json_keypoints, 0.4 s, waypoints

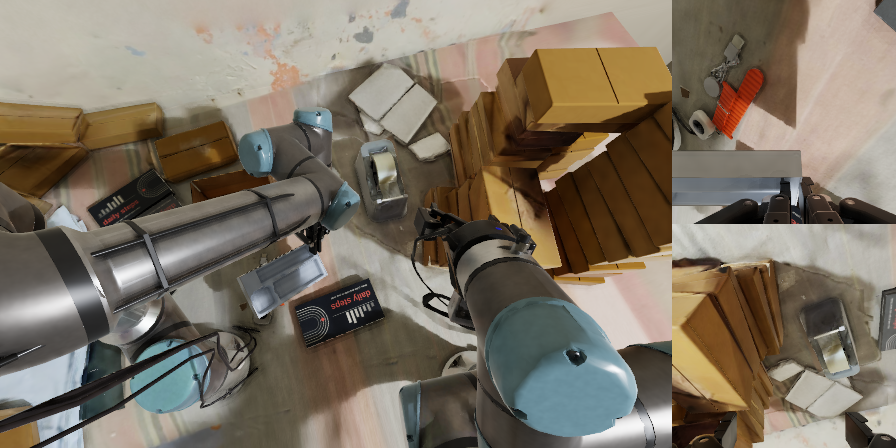R 281 -174 331, 70 -12 -71, 18 98 1, 87. L 285 87 85, -60 0 -80, 60 -66 -46, 10. Camera 81 2 761, 37 5 -93, 7 -100 -3
{"right": {"points": [197.5, -159.9, 415.8, 271.7, -227.1, 330.6, 290.6, -121.6, 331.3]}, "left": {"points": [357.8, 87.2, 180.6, 294.4, 77.3, 78.0, 276.3, 97.1, 91.8]}}

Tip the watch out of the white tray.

{"right": {"points": [197.5, -159.9, 415.7, 271.7, -227.0, 330.5, 290.6, -121.7, 331.2]}, "left": {"points": [416.9, 41.9, 136.0, 333.7, -0.6, 59.9, 324.5, 16.9, 63.0]}}
